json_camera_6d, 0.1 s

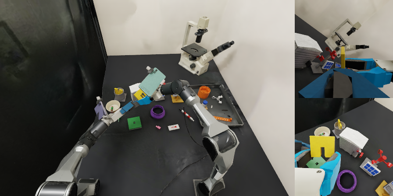R -25 2 851, -57 16 81, 59 -61 53, 67. L -103 11 798, 57 -64 52, 53 -20 -82, 33. Camera 858, -1 -66 -75
{"right": {"position": [-0.025, 0.002, 0.851], "rotation": [-0.573, -0.780, -0.250, 0.592, -0.606, 0.531], "gripper": 0.067}, "left": {"position": [-0.103, 0.011, 0.798], "rotation": [-0.630, -0.742, -0.228, 0.532, -0.199, -0.823], "gripper": 0.033}}

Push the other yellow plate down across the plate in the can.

{"right": {"position": [-0.025, 0.002, 0.851], "rotation": [-0.574, -0.780, -0.250, 0.593, -0.606, 0.531], "gripper": 0.058}, "left": {"position": [-0.118, 0.014, 0.783], "rotation": [-0.628, -0.712, -0.313, 0.595, -0.181, -0.784], "gripper": 0.033}}
